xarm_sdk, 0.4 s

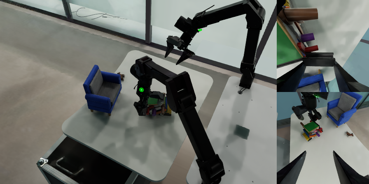R 373 -169 189, 25 73 -64, 95 -32 0, 74. L 396 114 88, -6 27 -96, -27 92 27, 71. Camera 58 757 1024, 32 -58 -75, -88 -48 0
right.set_servo_cartesian([372.6, -169.2, 189.2, -180.0, -50.0, 71.2])
right.set_gripper_position(671)
left.set_servo_cartesian([396.3, 114.0, 88.2, 164.2, 1.2, -164.3])
left.set_gripper_position(642)

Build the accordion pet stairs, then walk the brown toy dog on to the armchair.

right.set_servo_cartesian([372.9, -169.4, 189.3, -179.9, -50.0, 71.2])
right.set_gripper_position(668)
left.set_servo_cartesian([397.0, 110.9, 91.1, 164.7, 0.6, -164.3])
left.set_gripper_position(274)
